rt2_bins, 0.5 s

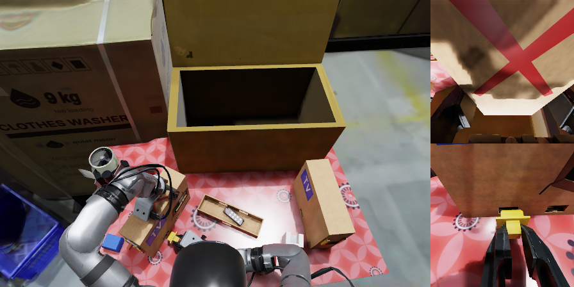R 208 125 30, 44 81 -38, 88 -47 0, 16. L 326 154 158, 33 -17 -93, 47 89 0, 72. Camera 3 0 899, 55 1 -83, 0 -100 0

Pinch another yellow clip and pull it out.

0 117 78 133 130 131 139 255 128 128 128 128 128 128 156
